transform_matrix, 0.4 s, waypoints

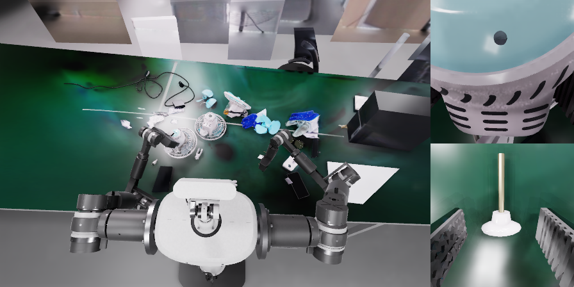R 477 -313 22, 0 1 -100, 83 -56 0, 52. L 571 253 138, 38 -31 -87, -64 -77 -1, 77. Camera -164 -32 1336, 52 2 -86, 4 -100 0
right matrix: 0.564 0.826 0.003 0.477 0.826 -0.564 0.009 -0.313 0.009 -0.002 -1.000 0.022; gripper: 0.052
left matrix: 0.670 -0.636 0.382 0.571 -0.556 -0.772 -0.309 0.253 0.492 -0.005 -0.871 0.138; gripper: 0.077

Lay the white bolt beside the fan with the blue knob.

right matrix: 0.562 0.827 0.002 0.477 0.827 -0.562 0.006 -0.314 0.006 -0.002 -1.000 0.021; gripper: 0.046
left matrix: 0.662 -0.643 0.385 0.571 -0.557 -0.766 -0.321 0.253 0.501 -0.002 -0.865 0.138; gripper: 0.037
